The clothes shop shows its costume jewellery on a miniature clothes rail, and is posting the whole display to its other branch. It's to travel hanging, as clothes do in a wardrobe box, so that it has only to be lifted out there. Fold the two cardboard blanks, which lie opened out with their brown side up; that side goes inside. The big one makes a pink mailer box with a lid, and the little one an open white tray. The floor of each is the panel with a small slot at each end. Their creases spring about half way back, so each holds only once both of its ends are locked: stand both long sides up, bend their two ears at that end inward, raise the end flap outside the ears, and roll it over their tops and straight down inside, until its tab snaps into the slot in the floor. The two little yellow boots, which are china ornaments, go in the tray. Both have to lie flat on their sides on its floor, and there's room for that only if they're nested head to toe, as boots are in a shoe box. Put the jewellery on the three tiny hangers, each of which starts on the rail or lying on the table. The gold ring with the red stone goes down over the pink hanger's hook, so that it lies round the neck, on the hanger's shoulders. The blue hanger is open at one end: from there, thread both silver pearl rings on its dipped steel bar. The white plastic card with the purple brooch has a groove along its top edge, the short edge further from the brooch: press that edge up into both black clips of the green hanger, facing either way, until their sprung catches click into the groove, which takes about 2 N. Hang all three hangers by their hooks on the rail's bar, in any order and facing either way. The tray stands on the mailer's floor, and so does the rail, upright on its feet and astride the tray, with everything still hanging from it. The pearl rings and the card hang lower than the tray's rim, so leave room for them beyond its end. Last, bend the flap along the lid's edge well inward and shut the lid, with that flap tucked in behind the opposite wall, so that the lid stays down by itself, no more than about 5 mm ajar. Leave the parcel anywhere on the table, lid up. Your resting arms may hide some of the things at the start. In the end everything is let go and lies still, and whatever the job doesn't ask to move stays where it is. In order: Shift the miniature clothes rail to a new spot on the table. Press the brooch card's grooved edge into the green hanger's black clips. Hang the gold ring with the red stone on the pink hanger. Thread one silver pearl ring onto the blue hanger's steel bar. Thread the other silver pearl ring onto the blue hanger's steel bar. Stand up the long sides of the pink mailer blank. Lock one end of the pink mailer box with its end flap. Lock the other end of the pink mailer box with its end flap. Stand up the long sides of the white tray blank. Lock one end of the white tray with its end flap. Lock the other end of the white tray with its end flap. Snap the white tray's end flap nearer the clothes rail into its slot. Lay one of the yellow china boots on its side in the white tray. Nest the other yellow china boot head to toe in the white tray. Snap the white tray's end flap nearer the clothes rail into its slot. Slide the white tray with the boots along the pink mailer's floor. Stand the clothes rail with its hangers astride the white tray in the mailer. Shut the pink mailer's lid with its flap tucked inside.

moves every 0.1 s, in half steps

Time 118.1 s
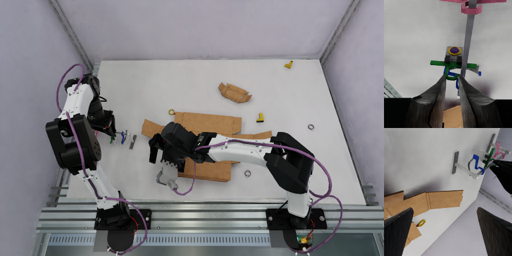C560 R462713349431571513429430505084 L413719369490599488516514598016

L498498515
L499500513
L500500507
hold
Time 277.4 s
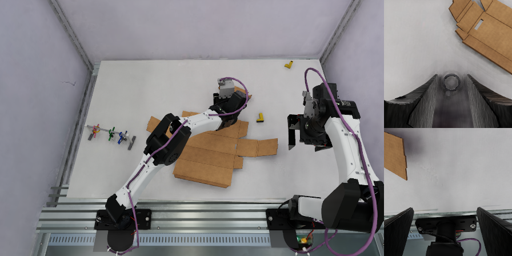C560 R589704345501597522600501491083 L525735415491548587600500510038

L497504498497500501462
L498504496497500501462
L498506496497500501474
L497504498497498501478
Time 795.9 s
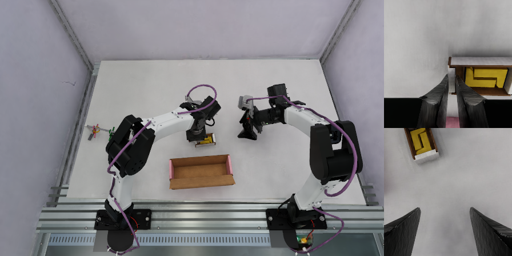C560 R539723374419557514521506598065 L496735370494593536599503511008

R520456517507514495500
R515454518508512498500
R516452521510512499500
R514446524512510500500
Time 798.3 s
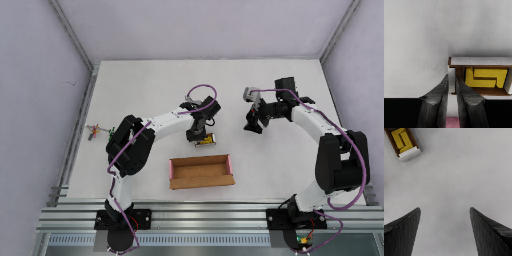C560 R544714378426561526533500594065 L496735370494593536599502511008

R502510497
R502510497
R502510497 L500492500
R502510497 L500484500
R502510497 L498478499
R502508497 L498470499
R502506497 L498448499
L499428497
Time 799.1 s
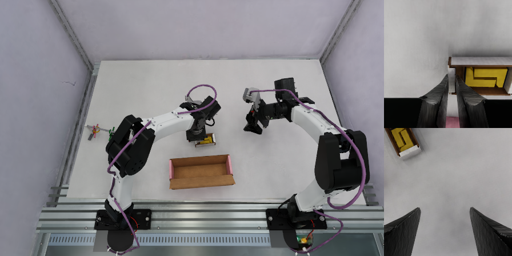C560 R545716378426562525533501594065 L496734370493593535599503511008

L498406496
L500392496
L500384493
L497382489
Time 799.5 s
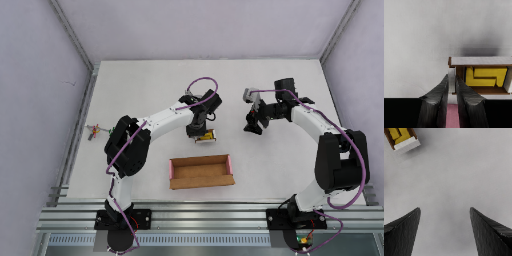C560 R545716378426562525533501594065 L496725370493593536599503512009

L498388480
L498396468
L500408449
L504416433
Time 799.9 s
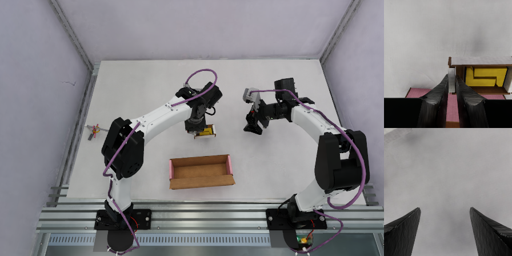C560 R545716378426562525533501594065 L496716369492593536599504512009

L511424418
L517430408
L513440406
L506452406
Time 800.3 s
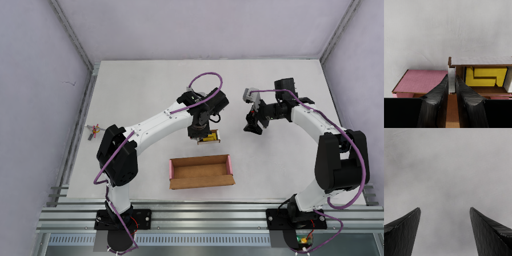C560 R545716378426562525533501594065 L499709359494593537599502511009

L499470411
L497478415496498502492
L496484419496500502492
L499484423
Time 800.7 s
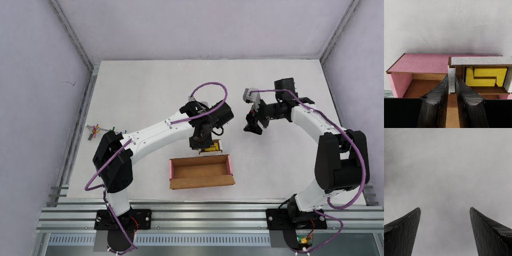C560 R545716378426562525533501594065 L501709349493593536599503510009

L497484429498500499492
L496482435
L496482444498500499492
L495478460
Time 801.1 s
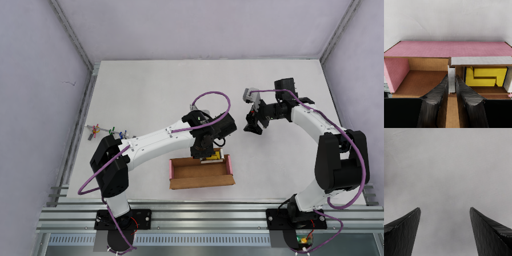C560 R545716378426562525533501594065 L501710342494593536600503509008

L493480464
L491482464
L491482460
L494480459
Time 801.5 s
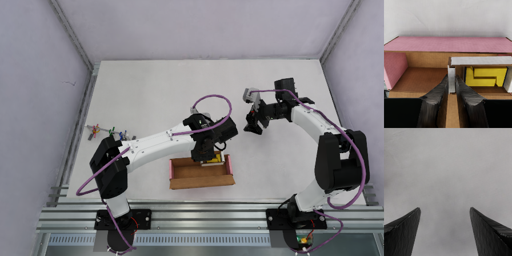C560 R545716378426562525533501594065 L502711339494593536600503509008

L493480461500502500492
L492480463
L490480469
L491478476
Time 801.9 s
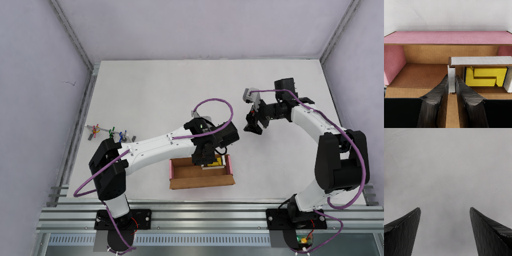C560 R545716378426562525533501594065 L503711336494593536600503509008

L489478480
L488478481
L488478481
L490478482
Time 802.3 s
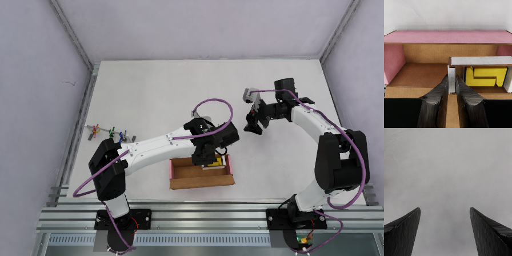C560 R545716378426562525533501594065 L503710336495593537600502509008

L491480483
L493486489
L496492495
L500496500
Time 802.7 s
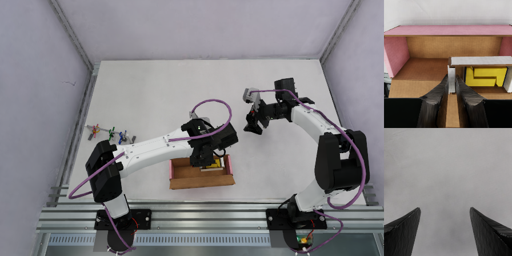C560 R545716378426562525533501594065 L501708334494593536600503509008

L503496502
L507496504
L507496504
L507496504
L507496504
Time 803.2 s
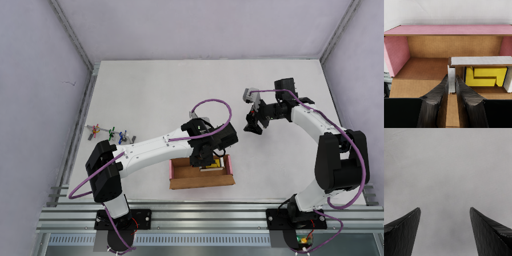C560 R545716378426562525533501594065 L501708334494593536600503509008

L505498503
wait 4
L500510504
L500518507
L501524510
L503530511
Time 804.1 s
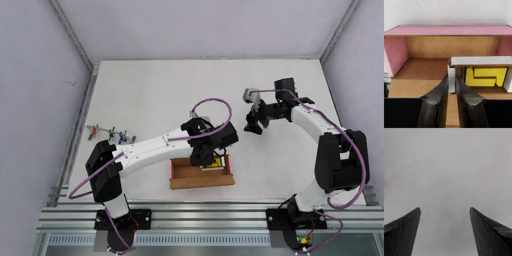C560 R545716378426562525533501594065 L502707334495593537600502509008

L503540511
L499550509
L496556507
L496558507
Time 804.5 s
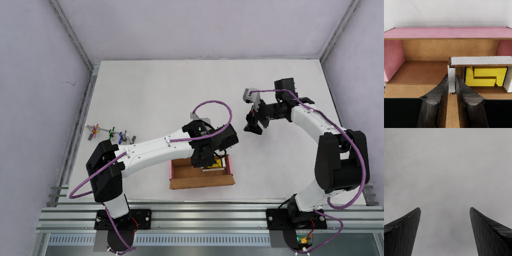C560 R545716378426562525533501594065 L502711334496593537600501509008

L496556507
L498556508
L496556507
L498554508
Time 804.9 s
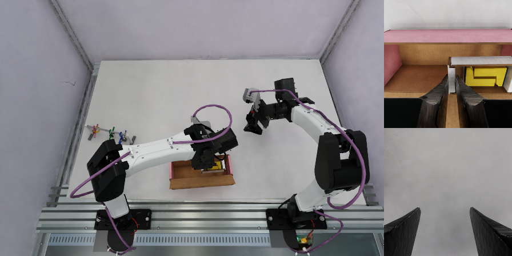C560 R545716378426562525533501594065 L502715334495593537600501509008

L496554507
L496556507
L494556506
L494558506
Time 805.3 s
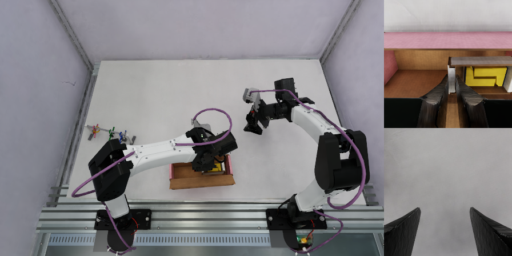C560 R545716378426562525533501594065 L503721334495593537600501509008

L494556506
L494552506
L494546506
L494544506
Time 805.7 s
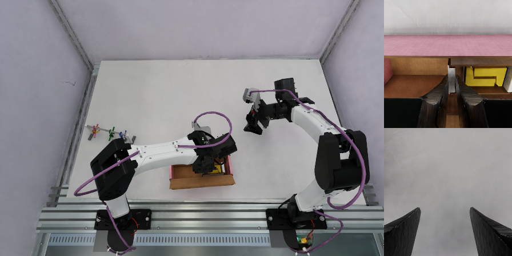C560 R545716378426562525533501594065 L503725335496593537600501509008

L492542507
L490544506
L488542505
L489536503
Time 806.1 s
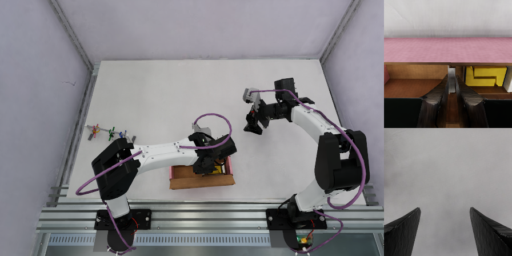C560 R545716378426562525533501594065 L503727335496593537600501509008

L489530503
L489526503
L487526502497502505492
L487526502497502505492
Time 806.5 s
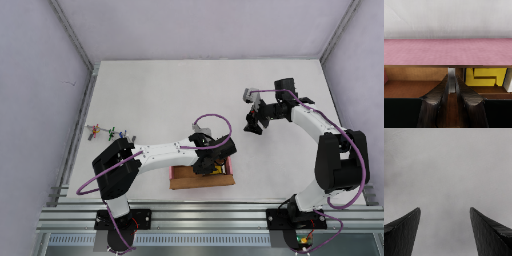C560 R545716378426562525533501594065 L503728335496593537600501509008

L487522502497502505492
L493514500
L500504500
hold
